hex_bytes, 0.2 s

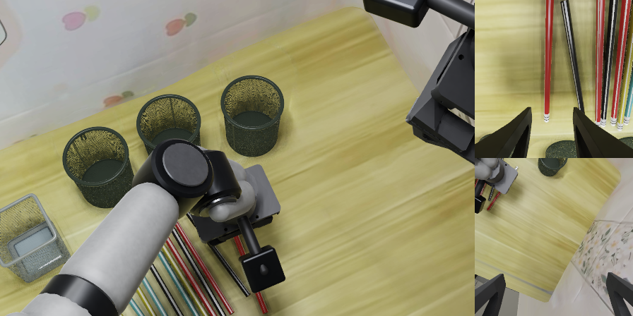R 178 459 282, -11 95 29, 52 -20 83, 89. L -8 807 288, -2 100 6, -92 0 -39, 36. Camera 872, 0 90 43, 100 0 0

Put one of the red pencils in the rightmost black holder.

80080080080080080000A7FB7DE86A80B80287598A
